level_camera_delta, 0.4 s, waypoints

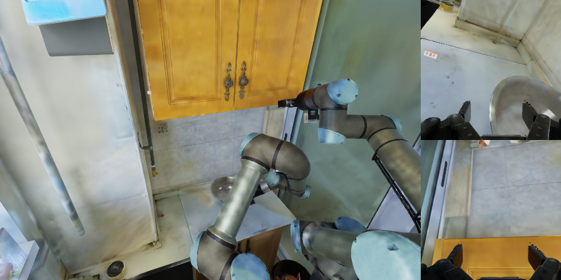R 346 300 864, -16 44 88, -98 0 -18, 88. L 168 938 939, -84 54 5, -18 -36 91, 72. Camera 1055, 0 49 87, 100 0 0

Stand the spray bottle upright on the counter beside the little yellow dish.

R500500500500500500499 L525498511495509503499
